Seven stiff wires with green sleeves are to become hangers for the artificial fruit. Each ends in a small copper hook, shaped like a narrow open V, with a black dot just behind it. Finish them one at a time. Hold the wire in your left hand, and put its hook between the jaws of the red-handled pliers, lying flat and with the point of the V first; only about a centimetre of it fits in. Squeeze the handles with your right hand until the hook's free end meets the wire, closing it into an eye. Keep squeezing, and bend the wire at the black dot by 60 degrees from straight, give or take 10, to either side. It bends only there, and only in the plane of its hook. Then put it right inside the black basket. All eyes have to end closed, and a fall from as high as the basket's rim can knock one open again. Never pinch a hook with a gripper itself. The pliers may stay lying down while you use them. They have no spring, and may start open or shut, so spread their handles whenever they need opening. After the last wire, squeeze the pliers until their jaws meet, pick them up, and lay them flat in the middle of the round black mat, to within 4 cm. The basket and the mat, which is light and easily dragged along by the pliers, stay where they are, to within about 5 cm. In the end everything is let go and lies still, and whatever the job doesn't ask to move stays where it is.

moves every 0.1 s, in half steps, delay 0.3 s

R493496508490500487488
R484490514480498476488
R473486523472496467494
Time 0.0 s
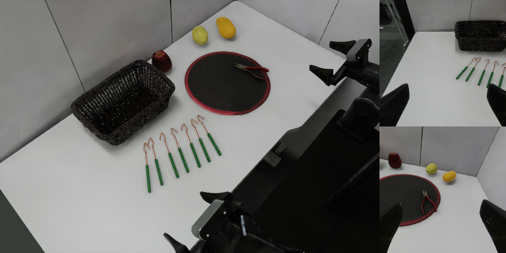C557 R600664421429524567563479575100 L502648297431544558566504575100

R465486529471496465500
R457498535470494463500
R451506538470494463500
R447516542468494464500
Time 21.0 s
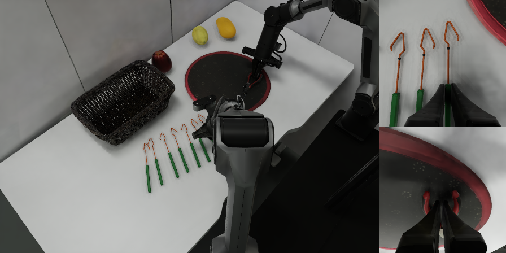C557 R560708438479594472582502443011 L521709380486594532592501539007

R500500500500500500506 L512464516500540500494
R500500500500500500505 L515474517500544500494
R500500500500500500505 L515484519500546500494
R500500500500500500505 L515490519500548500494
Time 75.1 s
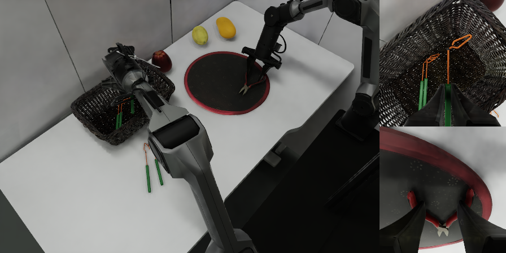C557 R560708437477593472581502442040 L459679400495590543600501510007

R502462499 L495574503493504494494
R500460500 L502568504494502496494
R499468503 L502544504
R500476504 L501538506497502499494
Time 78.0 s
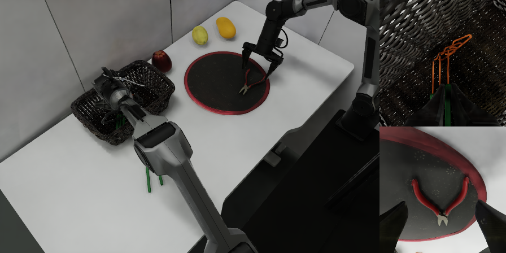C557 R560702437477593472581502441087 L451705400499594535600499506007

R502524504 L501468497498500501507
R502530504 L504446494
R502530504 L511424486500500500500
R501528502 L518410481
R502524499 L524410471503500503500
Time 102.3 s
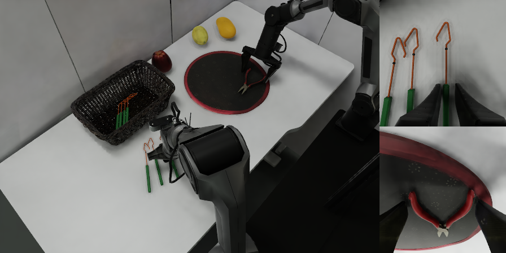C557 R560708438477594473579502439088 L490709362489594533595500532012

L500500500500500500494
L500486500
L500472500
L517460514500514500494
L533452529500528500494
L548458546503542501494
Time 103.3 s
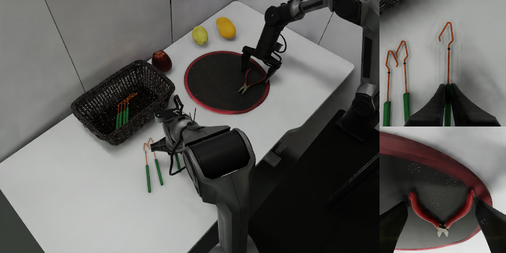C557 R560708438477594473579502439088 L495704365494594534598500518007

L568498552499552498494
L568498552499552498494
L568498552499552498495
L571500553499552498495
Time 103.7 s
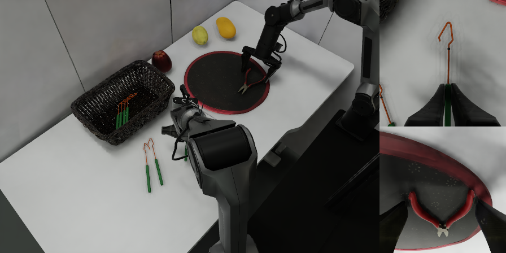C557 R560708438477594473579502439088 L505702373503594535599500489007

L573500554501552497495
L574502556500550496495
L575504558498550496495
L571508558498538496495
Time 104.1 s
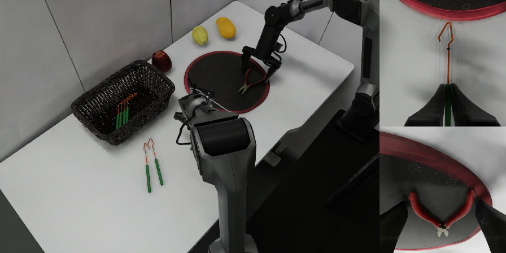C557 R560708438477594473579502439088 L514703382513594532593500462007

L565512556499526498495
L557512551499514498495
L549506548499506498495
L535500532
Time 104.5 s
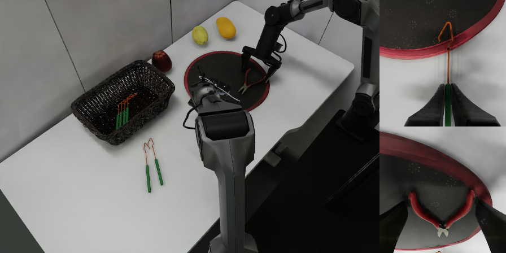C557 R560708438477594473579502439088 L525705391521594528581500441007

L528496527
L524494524
L524492524
L523492522
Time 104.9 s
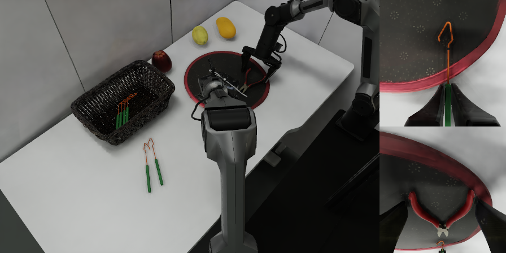C557 R560708438477594473579502439088 L531708398522594527578500438007

L524494518
L520494515
L518494511
L518494511
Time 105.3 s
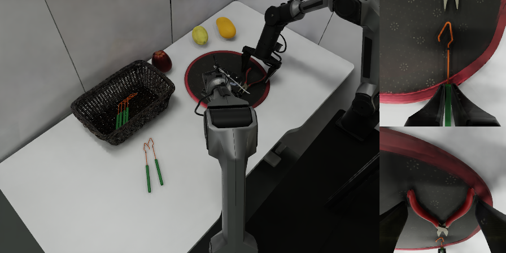C557 R560708438477594473579502439088 L534708402522594527579500438007

L518494511
L515494509
L512494503
L509494500
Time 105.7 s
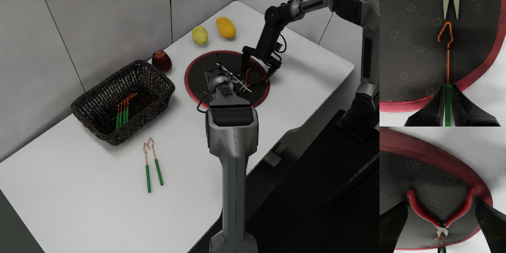C557 R560708438477594473579502439088 L536708404522594527579500438007

L509494500
L509494500
L509494500
L507494501
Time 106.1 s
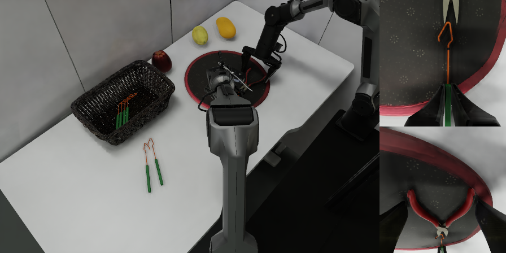C557 R560708438477594473579502439088 L536708405522594527579500438007

L504496500
hold
hold
hold
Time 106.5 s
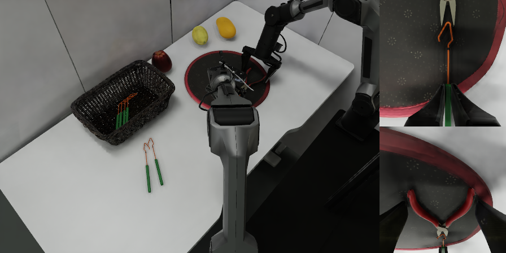C557 R560708438477594473579502439088 L537707405522594526578499438007

R500500500500500500460
R500500500500500500460
R500500500500500500473
R499500498500500500487
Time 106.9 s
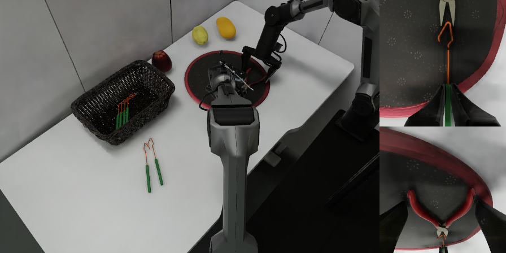C557 R560708438477594473579502439081 L537707405522594526578499437007

R499500498500500500488
R499500498500500500488
L504498498502490499495
L507498497500482500495
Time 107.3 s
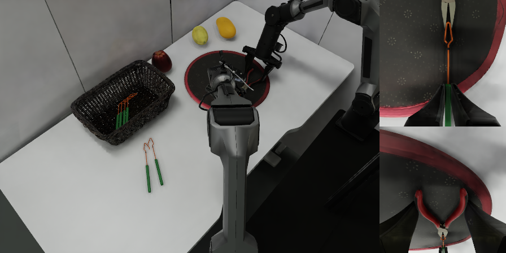C557 R560708438477594473579502439060 L537707405522594526578499438007

L513498494500466500495
L516500491500456500495
L520500491502450499495
L520500491502450499495
L519500493502450499494
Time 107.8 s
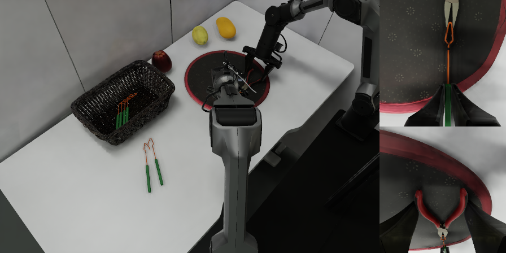C557 R560708438477594473579502439060 L538707404519594528584499446007

L520500495502448499495
L519500498503448501495
L519500498503448501494
L520500500503450501495
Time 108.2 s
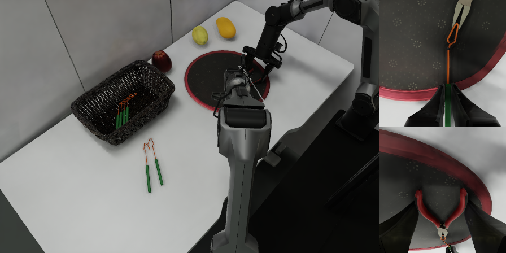C557 R560708438477594473579502439060 L542707403510594532596499471007

L519498502501450502494
L510498502500466500494
L509498505500468500494
L509500505501470502494
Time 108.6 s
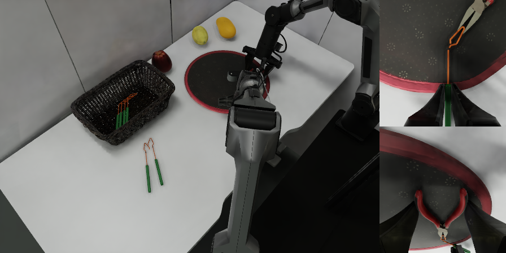C557 R560708438477594473580502440060 L545707403500594534600500500007

L509500505501468502494
L511500504501466502494
L511500506501466502494
L510500507501468502494
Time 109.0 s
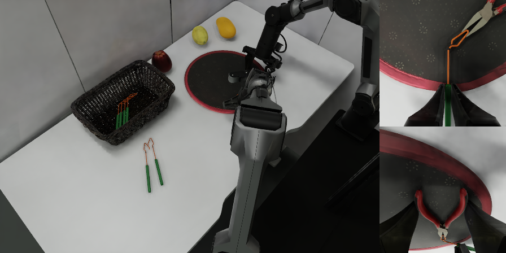C557 R560708438477594473579502439060 L548707403494594533598500519007

L504500505501480502494
L499500503501490502494
hold
hold
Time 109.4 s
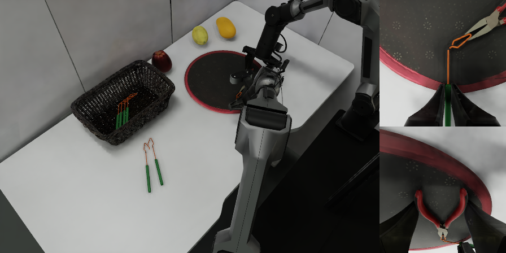C557 R560708438477594473579502439060 L550707404488594531593500536007

hold
L496500502
L496500502
hold
